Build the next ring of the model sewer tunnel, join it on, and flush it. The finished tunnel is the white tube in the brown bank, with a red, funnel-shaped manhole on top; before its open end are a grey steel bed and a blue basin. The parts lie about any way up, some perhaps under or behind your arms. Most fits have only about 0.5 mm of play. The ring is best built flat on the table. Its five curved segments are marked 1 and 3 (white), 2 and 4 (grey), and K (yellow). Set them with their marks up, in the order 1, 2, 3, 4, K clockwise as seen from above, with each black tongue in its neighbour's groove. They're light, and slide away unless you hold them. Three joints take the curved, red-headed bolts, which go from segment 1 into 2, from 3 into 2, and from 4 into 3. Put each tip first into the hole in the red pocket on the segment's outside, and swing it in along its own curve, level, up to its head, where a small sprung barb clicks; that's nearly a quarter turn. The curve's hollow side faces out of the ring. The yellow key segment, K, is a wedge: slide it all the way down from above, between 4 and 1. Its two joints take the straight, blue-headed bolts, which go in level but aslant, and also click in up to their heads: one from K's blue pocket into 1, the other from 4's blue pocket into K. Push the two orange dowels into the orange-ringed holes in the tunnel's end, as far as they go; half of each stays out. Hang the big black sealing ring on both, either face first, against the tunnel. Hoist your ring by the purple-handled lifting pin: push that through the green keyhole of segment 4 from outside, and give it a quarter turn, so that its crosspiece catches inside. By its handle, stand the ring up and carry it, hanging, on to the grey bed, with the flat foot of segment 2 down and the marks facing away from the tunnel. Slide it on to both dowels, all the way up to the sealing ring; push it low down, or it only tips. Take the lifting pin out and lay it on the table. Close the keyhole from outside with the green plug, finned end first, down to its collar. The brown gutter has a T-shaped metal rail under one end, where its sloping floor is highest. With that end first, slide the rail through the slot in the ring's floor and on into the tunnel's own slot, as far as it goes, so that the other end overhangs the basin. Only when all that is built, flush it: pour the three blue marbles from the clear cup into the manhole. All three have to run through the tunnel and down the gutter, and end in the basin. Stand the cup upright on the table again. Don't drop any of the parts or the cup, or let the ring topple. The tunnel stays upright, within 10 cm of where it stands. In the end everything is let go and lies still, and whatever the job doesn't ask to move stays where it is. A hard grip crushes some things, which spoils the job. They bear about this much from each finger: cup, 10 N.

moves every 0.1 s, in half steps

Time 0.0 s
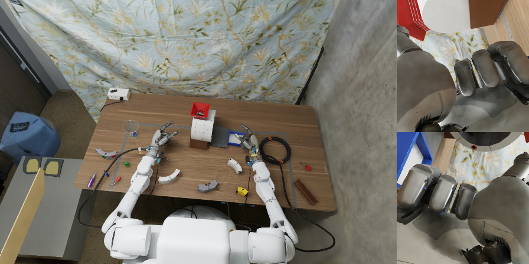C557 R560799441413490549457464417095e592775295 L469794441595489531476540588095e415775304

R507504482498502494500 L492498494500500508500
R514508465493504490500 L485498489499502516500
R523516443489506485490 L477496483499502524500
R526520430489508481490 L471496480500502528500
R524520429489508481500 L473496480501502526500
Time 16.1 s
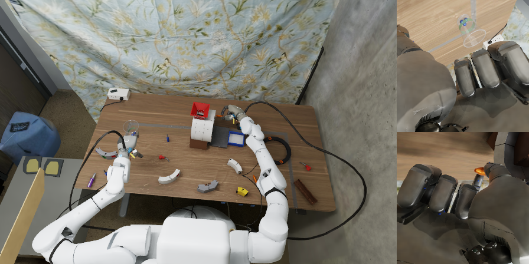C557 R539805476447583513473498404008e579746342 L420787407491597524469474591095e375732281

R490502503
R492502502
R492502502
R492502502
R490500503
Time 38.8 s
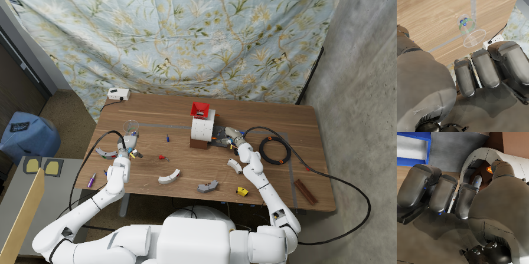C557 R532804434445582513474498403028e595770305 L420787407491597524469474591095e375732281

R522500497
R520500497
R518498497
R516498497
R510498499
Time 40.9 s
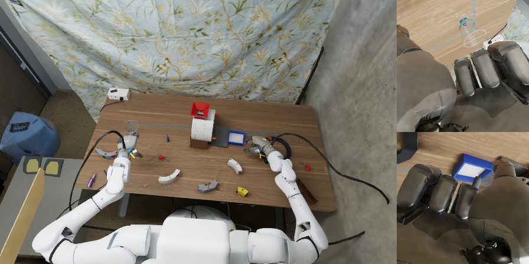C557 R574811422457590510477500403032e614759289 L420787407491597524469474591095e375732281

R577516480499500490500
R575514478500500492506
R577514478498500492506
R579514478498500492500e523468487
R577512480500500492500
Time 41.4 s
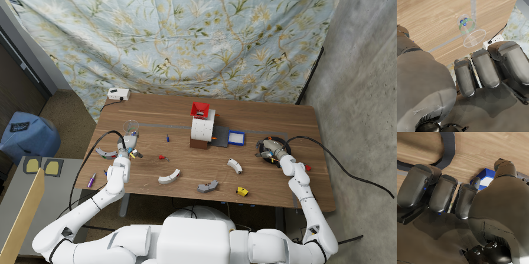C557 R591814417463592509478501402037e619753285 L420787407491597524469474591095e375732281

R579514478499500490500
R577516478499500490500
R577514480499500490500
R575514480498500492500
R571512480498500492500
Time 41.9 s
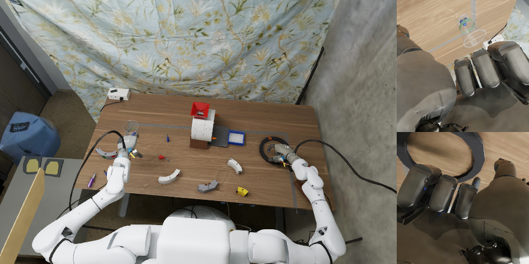C557 R608817412469595508480502402037e622748282 L420787407491597524469474591095e375732281

R549506487
R539504490500500496505
R535506490500500496505
R540506492
R532504492500500496500
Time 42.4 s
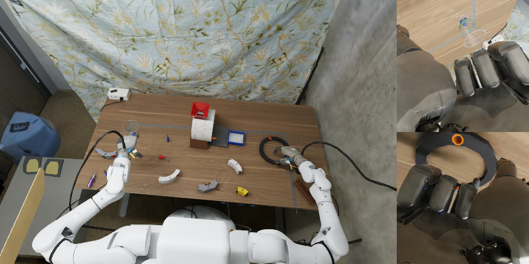C557 R617819409472596507480502402041e623746282 L420787407491597524469474591095e375732281

R526502495
R522500497
R520502497502500496500
R520500499
R516500497
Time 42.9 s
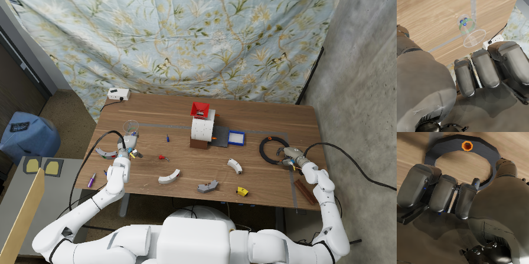C557 R621819408474596508480503402041e624745282 L420787407491597524469474591095e375732281

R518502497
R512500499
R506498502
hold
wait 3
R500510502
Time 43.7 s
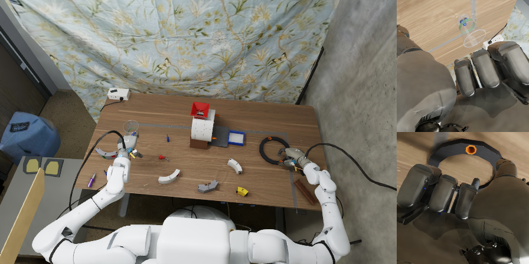C557 R623819407474596508480503402041e623745283 L420787407491597524469474591095e375732281

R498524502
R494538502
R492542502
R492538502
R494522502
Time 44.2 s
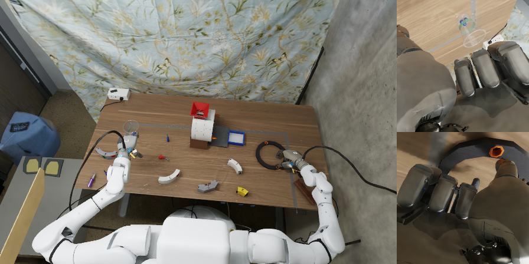C557 R622827408475596508480503402041e621749285 L420787407491597524469474591095e375732281

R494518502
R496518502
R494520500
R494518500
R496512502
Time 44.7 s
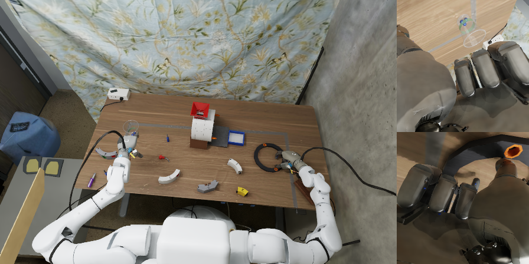C557 R621831408475596509480504402041e620750286 L420787407491597524469474591095e375732281

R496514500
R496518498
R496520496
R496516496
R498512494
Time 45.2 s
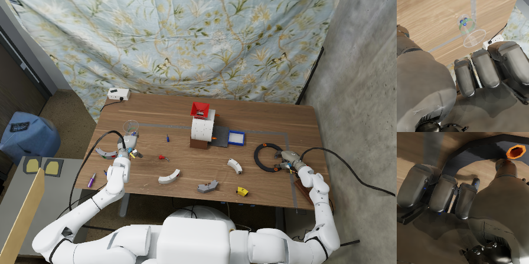C557 R621832409474596510480504402041e620751287 L420787407491597524469474591095e375732281

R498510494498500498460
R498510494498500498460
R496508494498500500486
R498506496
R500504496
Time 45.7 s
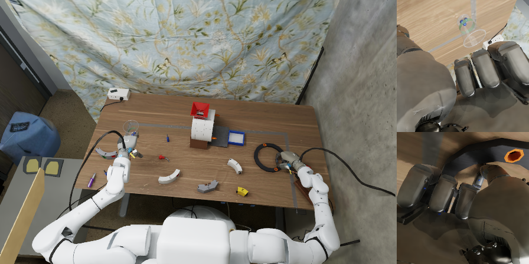C557 R621833409475597509480504402000e619751287 L420787407491597524469474591095e375732281

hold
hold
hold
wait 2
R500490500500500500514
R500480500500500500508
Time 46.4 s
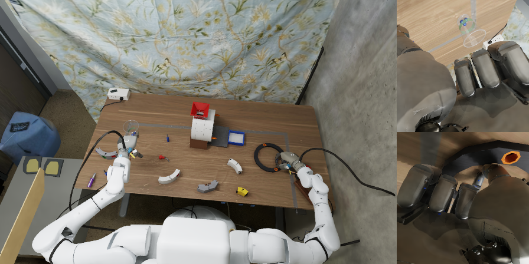C557 R620833408475596508480503402005e620751286 L420787407491597524469474591095e375732281

R498466496500500500513
R496460492500500498509
R489470479500500498515
R480482465500500498511
R476494459500500498515
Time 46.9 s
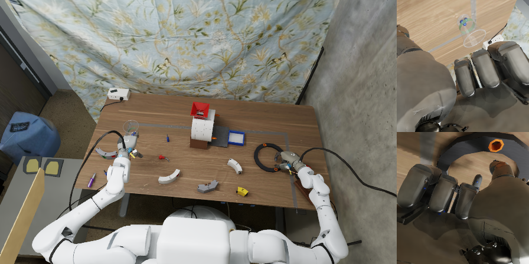C557 R617826404475596508479503402025e623747279 L420787407491597524469474591095e375732281

R478496463500498498510
R484498471500498500505
R493498484
R495498488500500498510
R493494488500500498510
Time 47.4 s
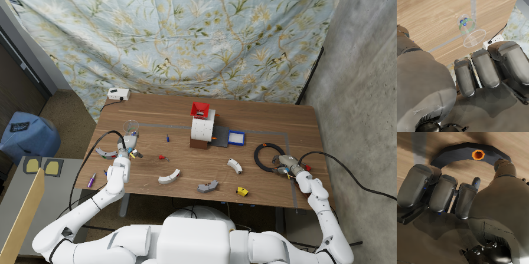C557 R614826399475596508480503402036e624744274 L420787407491597524469474591095e375732281

R491494488500500500506e497506480
R493496488e495510480
R491494488
R491494488
R496498492
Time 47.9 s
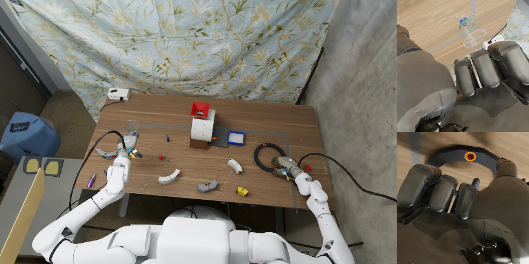C557 R612825396475596508480503402041e624745270 L420787407491597524469474591095e375732281

hold
hold
R500496502
R500496502
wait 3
R498514502
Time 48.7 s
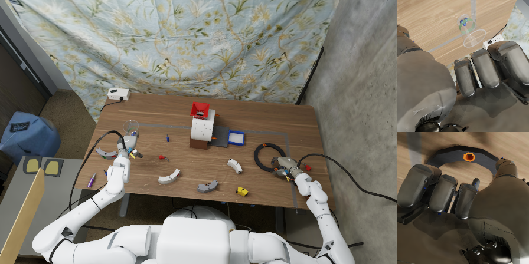C557 R612825396475597508480503402041e623745270 L420787407491597524469474591095e375732281

R498526502
R496526500
R496520502
R496516502
R496518502
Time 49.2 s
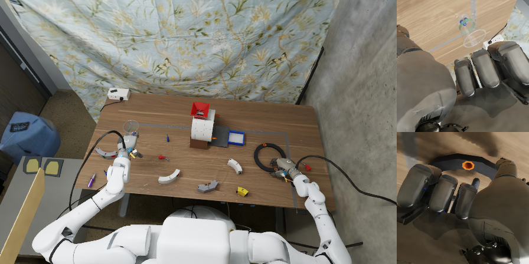C557 R611830396475597508480503402041e622747271 L420787407491597524469474591095e375732281

R496516502
R496514502
R496514502
R496514500
R496508500
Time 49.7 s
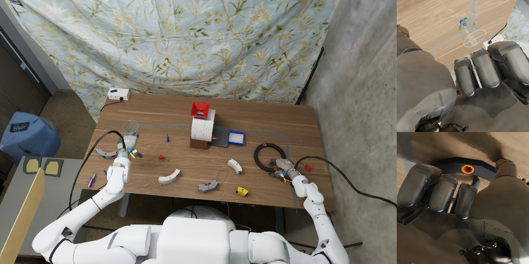C557 R611832397475597509480504402042e622749272 L420787407491597524469474591095e375732281

R496508498
R496508496
R496508496
R496508496
R496508496
R498508494
R498508494
R498508496
R498508496
R498508496
R498508494
R498508494
R498506496498500500460
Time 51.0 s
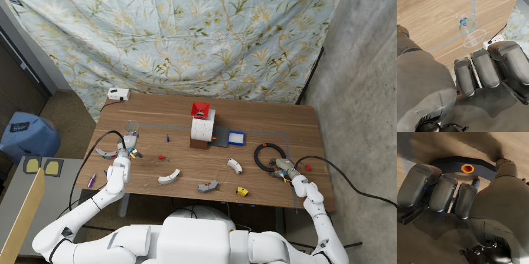C557 R611832397475596509480504402030e622749272 L420787407491597524469474591095e375732281

R498506496498500500460
R500504494498500500485
R502502494498500500485
R502502494498500500485
R502504496
R500504496
R502504496
R502504496
R500502496
R500502496
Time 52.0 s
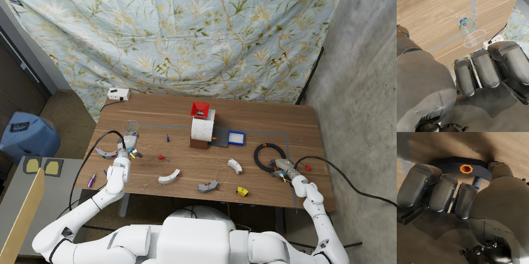C557 R611832396475596509480503402020e622749272 L420787407491597524469474591095e375732281

R500504498
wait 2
R500490498
R500478498
R492448504500502504490
R483422515503502510490
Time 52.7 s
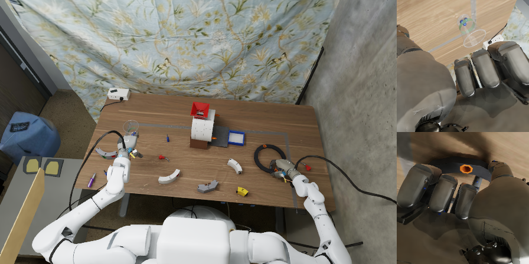C557 R609829395472596505479499402020e623747270 L420787407491597524469474591095e375732281

R468394532505502516490
R460382540505504522490
R456378543507504524490
R458378542507504524490
R456390541505506526490
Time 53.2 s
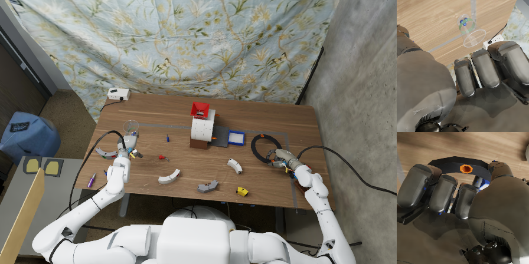C557 R599806400454589506476494403020e624744270 L420787407491597524469474591095e375732281

R454400543506506528490
R454420543506506530490
R456434545506506532490
R454458541506508536490
R456474541504508538490
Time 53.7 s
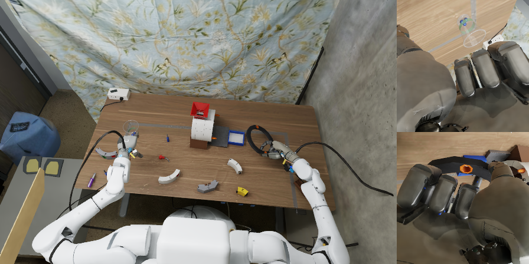C557 R588794407432572508474486405020e622749274 L420787407491597524469474591095e375732281

R456482541502510538490
R454482541504510538490
R452480543504508540490
R452482543504508540490
R450480543504510538490
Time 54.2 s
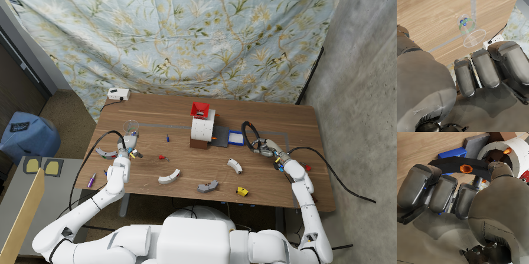C557 R576794414412546513474475407020e614760279 L420787407491597524469474591095e375732281

R446478543504510540490
R446482543502510540490
R448484545502510540490
R448482545502508538490
R448480545502510538490
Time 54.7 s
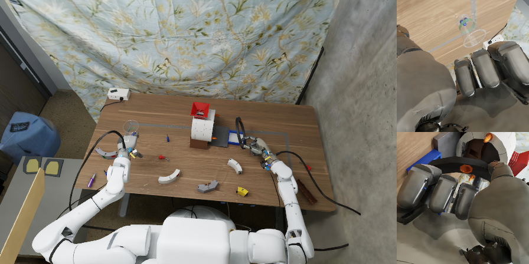C557 R562795422403516518477465409020e602771285 L420787407491597524469474591095e375732281

R448478545504510540490
R448480545504510540490
R448484545502510540490
R448482545502510540490
R460504536502508532490
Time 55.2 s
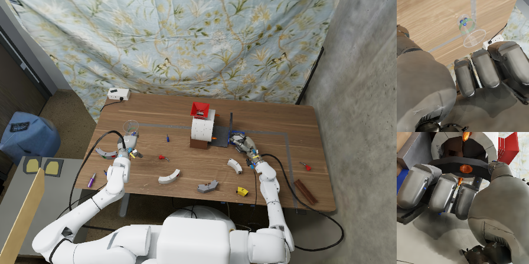C557 R550794430404486524484459410020e589778291 L420787407491597524469474591095e375732281

R472522530501506522490
R489518521501506512490
R485498519502504504490
R479492517
R475492515
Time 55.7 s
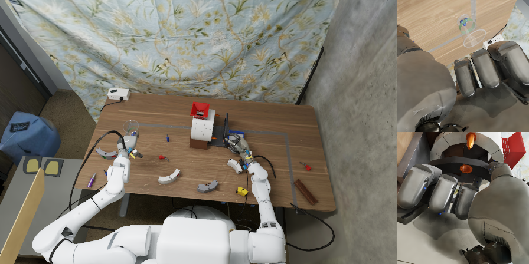C557 R542799433406477526486457411020e581780296 L420787407491597524469474591095e375732281

R479492513
R487492511
R491492511
R491492511
R489492511
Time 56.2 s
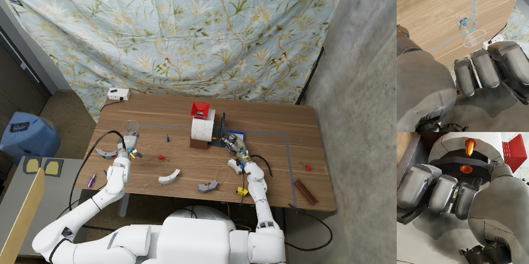C557 R538799434406477526486457411020e579780296 L420787407491597524469474591095e375732281

R489492511
R493492510
R498492508
R502492508
R504490508
R505490510
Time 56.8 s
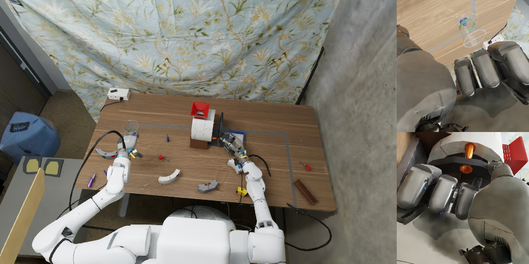C557 R535799434406477526486457411020e578781297 L420787407491597524469474591095e375732281

R506490508
R506492506
R504492506
R504494504
R502494504
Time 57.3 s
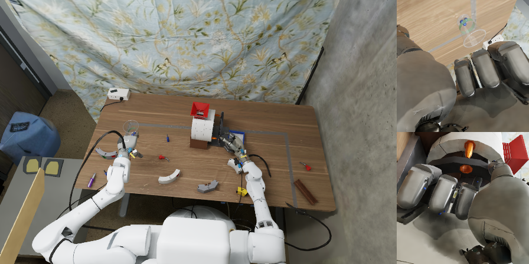C557 R536799435406477526485457411020e578781297 L420787407491597524469474591095e375732281

R502496502
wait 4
R498500502
R496498502500502500490
R492498502500504500490
R486500503498506500490
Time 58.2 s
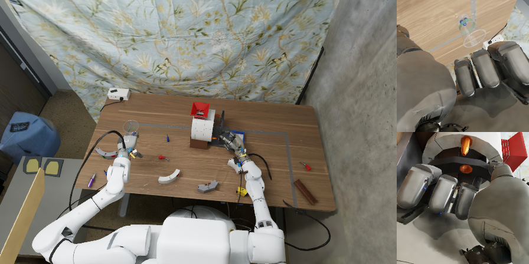C557 R536797436407477529483458411020e577781297 L420787407491597524469474591095e375732281

R484506499
R482506497
R486506497
R486506499
R486506499
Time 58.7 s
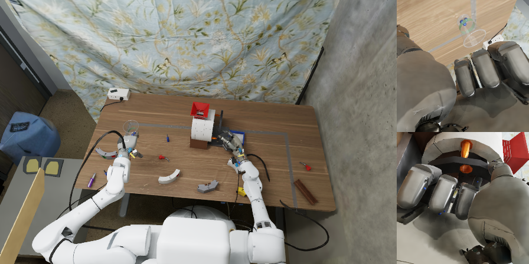C557 R533797436407477530482457411020e576781296 L420787407491597524469474591095e375732281

R484506499
R486504499
R486504499
R482504499
R478504497
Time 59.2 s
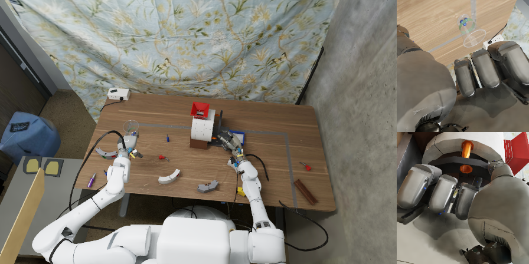C557 R533798437408477531480457412020e575781296 L420787407491597524469474591095e375732281

R478502497
R480502495
R482502495
R482502495
R482502495
R482502495
R482502495
R482502495
R482502495
R482502495
R484502495
R484502495
R482502495
R486502495
R488502495
R492502492
R498502492
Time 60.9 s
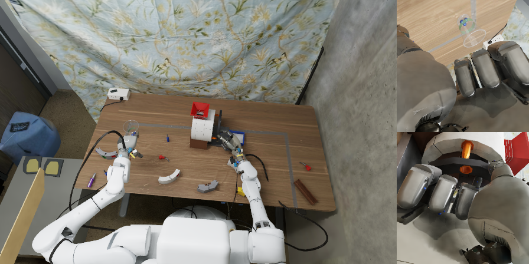C557 R532798437408477532480457412020e575781296 L420787407491597524469474591095e375732281

R502502492
R508502492
R512504493
R514504493
R512504495
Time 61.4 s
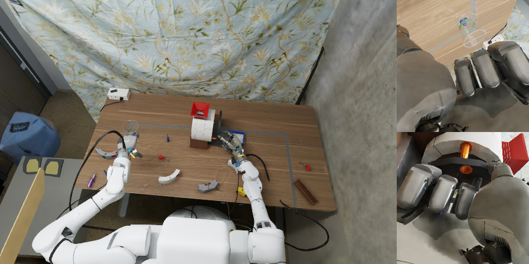C557 R533797436407477530482458411020e576781296 L420787407491597524469474591095e375732281

R510506497
R510504499
R510504499
R510504499
R508504500
R506504500
R504504500
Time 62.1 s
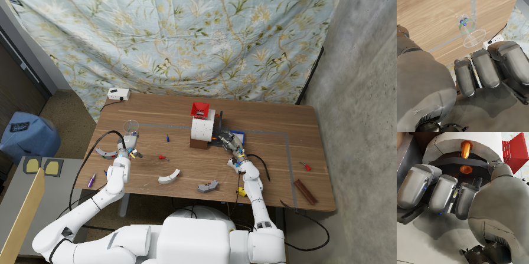C557 R534797436407477530482457411020e576781296 L420787407491597524469474591095e375732281

R502502500
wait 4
R500500500
hold
R498502498502502502490
R496502498502502504490
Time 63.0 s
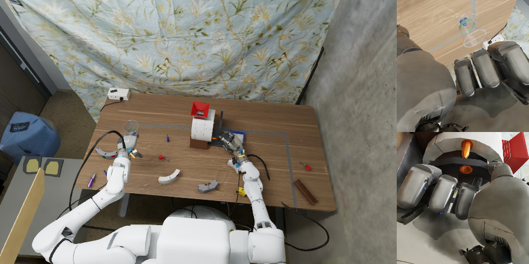C557 R534798436408476530482458411020e576781296 L420787407491597524469474591095e375732281

R494504496
R494504496500502504490
R492502498
R492502500
R492502500
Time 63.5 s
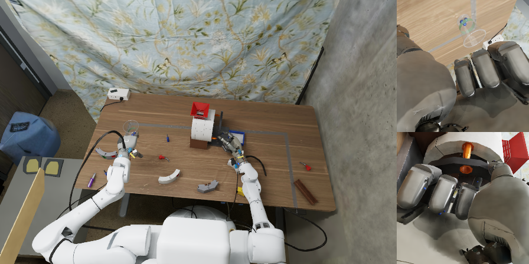C557 R533798435409474531481458411020e574782295 L420787407491597524469474591095e375732281

R490500501
R490500501
R490500501
R492500500
R492500500
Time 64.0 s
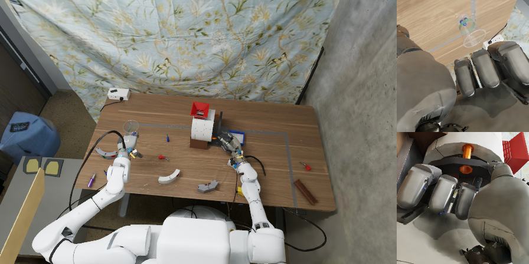C557 R533798435409474532481457411020e574782295 L420787407491597524469474591095e375732281

R494500500
R494500500
R496498500
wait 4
R500498500
R504498502502498502490
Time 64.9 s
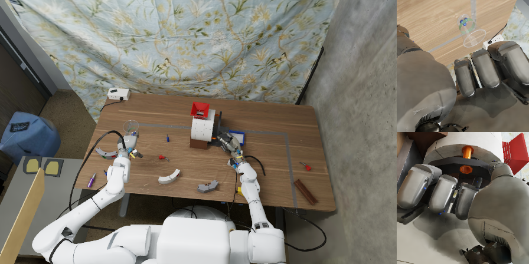C557 R532798435408474531482458411020e574782296 L420787407491597524469474591095e375732281

R506500502
R506500502
hold
R502500502
R500500502
R498500502
R496502500
R496502500
R494502500
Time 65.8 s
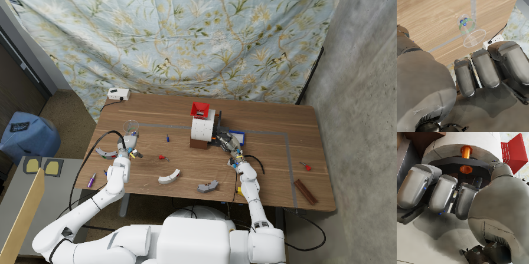C557 R532798436409473530483458411020e573782297 L420787407491597524469474591095e375732281

R496502500
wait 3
R496502500
R496502500
R492500500
R490500503
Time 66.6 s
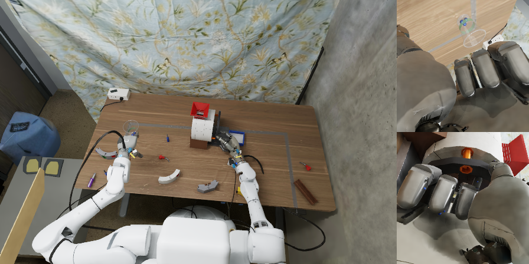C557 R530798436409473530483458411019e573782297 L420787407491597524469474591095e375732281

R488500503
R488500503
R486500501
R486500501
R486500501
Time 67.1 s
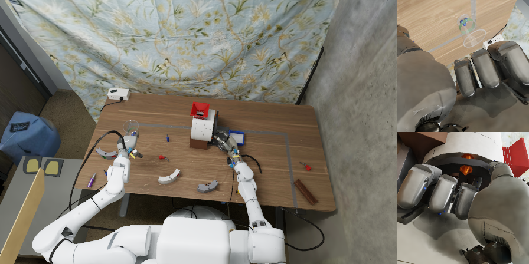C557 R527798436408473530483458411019e571782297 L420787407491597524469474591095e375732281

R486500503
R486500503
R486500501
R492500500
R496500500
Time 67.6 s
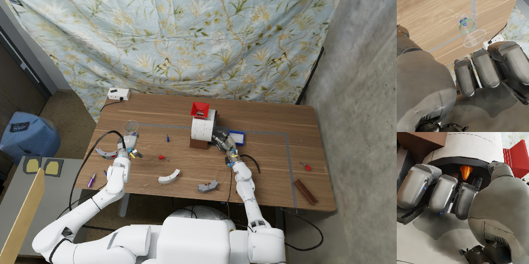C557 R525798437409473531482458411019e570782298 L420787407491597524469474591095e375732281

R496500498
R496500498
R496500498
R496500498
R496500500
R496500500
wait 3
R498500498
R500500498
R500500498500500500525
R500500498500500500525
R500500498500500500517
R508504500
R510504501
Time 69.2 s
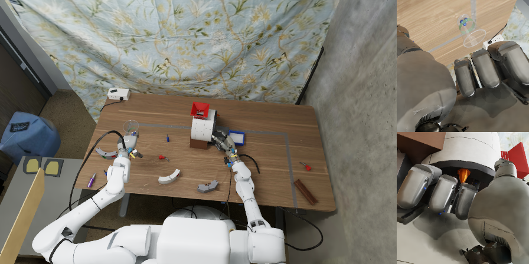C557 R524798437408473530483459411037e570782298 L420787407491597524469474591095e375732281

R508504502
R506504500
R510502499
R514500499
R524496497
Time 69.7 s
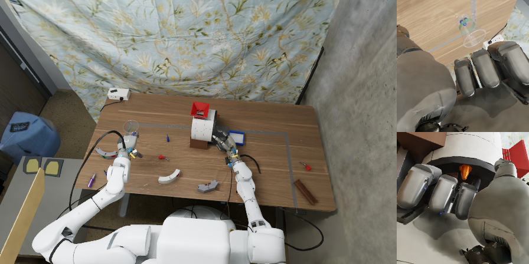C557 R526798437409473530483458411037e571782298 L420787407491597524469474591095e375732281

R532494494
R524496497
R522496497500500500505
R520494497500500500505
R522496497
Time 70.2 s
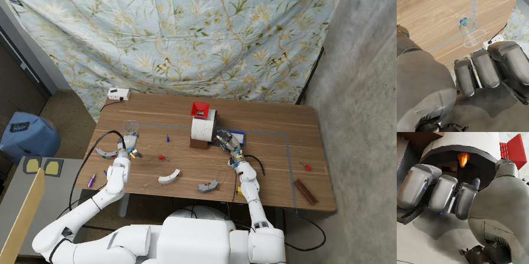C557 R532797436409474530482458411041e573782296 L420787407491597524469474591095e375732281

R518496497
R516496497
R516496497
R516496497
R514498497
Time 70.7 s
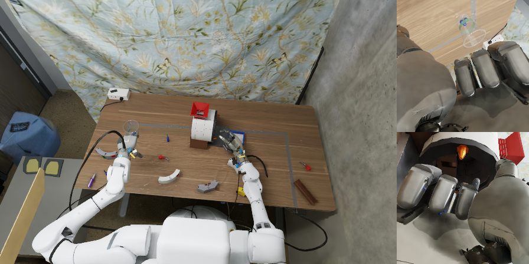C557 R535796435409474531482458411041e575782295 L420787407491597524469474591095e375732281

R508498500
hold
hold
hold
R497500490502496494500
R495502480503494486500
